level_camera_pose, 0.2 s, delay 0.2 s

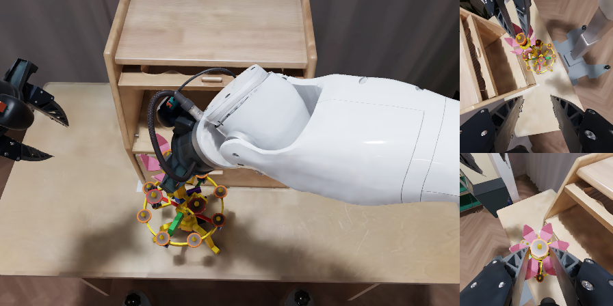R -94 509 298, -52 80 30, 50 0 87, 34. L -268 442 298, 30 94 18, -38 28 -88, 50. Camera 861, 0 85 52, 100 0 0
R476627325448580530550500587034 L433610324530594518462528412050

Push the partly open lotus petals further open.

R477629325449580530550500587000 L433611324529594518462528412050
